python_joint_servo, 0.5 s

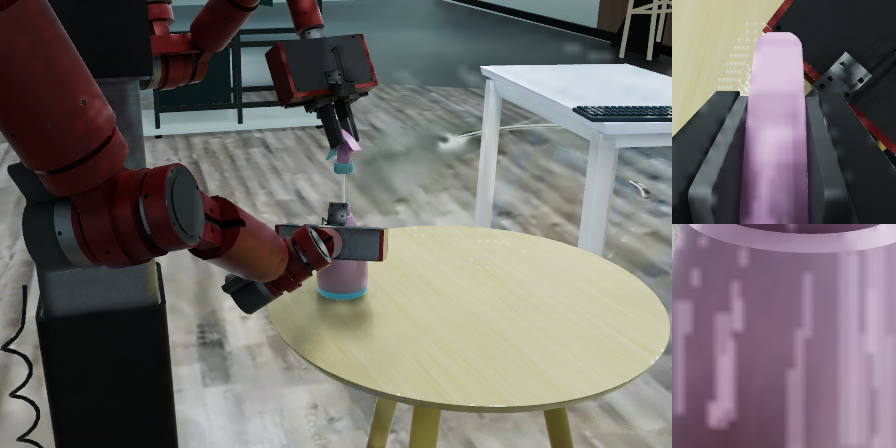R joints 112 -103 25 32 -23 19 -145, 357 47 87, 37 87 -34, 92 -39 0, 67. L joints -100 -111 148 -106 -3 100 9, 358 47 248, 17 -47 -87, -94 -35 0, 15. Camera 66 -1052 549, 23 90 -36, 97 -25 0
right.servo_j([1.963, -1.800, 0.441, 0.566, -0.400, 0.329, -2.533])
right.gripper.move(0.067)
left.servo_j([-1.741, -1.941, 2.581, -1.854, -0.044, 1.742, 0.162])
left.gripper.move(0.015)

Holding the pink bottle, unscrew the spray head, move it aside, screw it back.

right.gripper.move(0.026)
left.servo_j([-1.669, -1.950, 2.578, -1.832, 0.041, 1.687, 0.166])
left.gripper.move(0.008)
